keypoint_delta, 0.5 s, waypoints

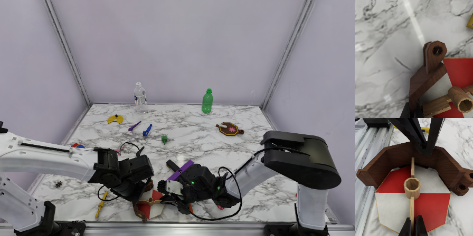R -42 631 281, -86 51 0, 0 0 100, 4. L -146 612 300, 10 97 24, 92 0 -39, 7. Camera 659, 1 64 77, 100 -1 0

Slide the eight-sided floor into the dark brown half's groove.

R490499500499501506500501497 L500500500494501502506501497
